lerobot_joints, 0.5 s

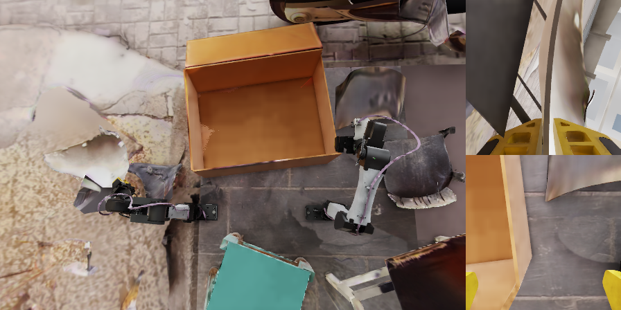R joints -13 79 97 -84 -5 -12, 276 -358 294, 43 0 -90, 0 -100 1, 94. L joints 85 100 34 34 46 -82, 151 677 77, 77 52 -36, 13 43 89, 8. Camera 13 11 1443, 18 8 -98, 1 -100 -8
{"right_j1.pos": -12.8, "right_j2.pos": 78.5, "right_j3.pos": 97.2, "right_j4.pos": -83.8, "right_j5.pos": -5.4, "right_j6.pos": -12.0, "right_grip.pos": 100, "left_j1.pos": 85.3, "left_j2.pos": 100.3, "left_j3.pos": 33.6, "left_j4.pos": 34.5, "left_j5.pos": 46.4, "left_j6.pos": -81.9, "left_grip.pos": 8}

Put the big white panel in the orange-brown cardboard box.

{"right_j1.pos": -12.8, "right_j2.pos": 78.5, "right_j3.pos": 97.2, "right_j4.pos": -83.8, "right_j5.pos": -5.4, "right_j6.pos": -12.0, "right_grip.pos": 100, "left_j1.pos": 85.3, "left_j2.pos": 99.8, "left_j3.pos": 34.1, "left_j4.pos": 39.2, "left_j5.pos": 47.9, "left_j6.pos": -81.5, "left_grip.pos": 0}
